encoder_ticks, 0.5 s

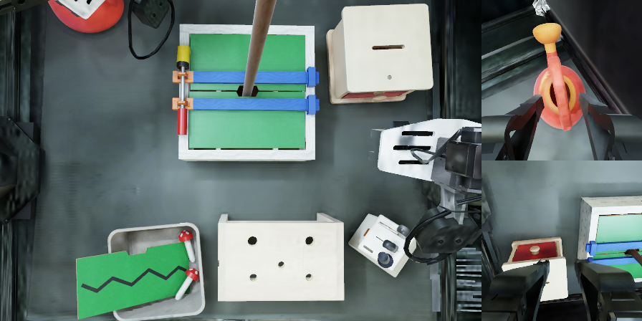R joints -1 -25 24 -10 84 -88, 47 -217 237, 18 9 -98, 1 100 10, 28. L joints 36 18 3 34 88 57, 322 255 141, 29 57 -77, 88 -47 -1, 43. Camera -2 3 701, 3 -3 -100, 0 -100 3
2034,1766,2318,1930,3004,1044,28,2461,2253,2084,2440,3054,2695,43

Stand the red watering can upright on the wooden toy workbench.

2034,1767,2319,1932,3007,1044,28,2471,2243,2116,2443,3032,2689,44
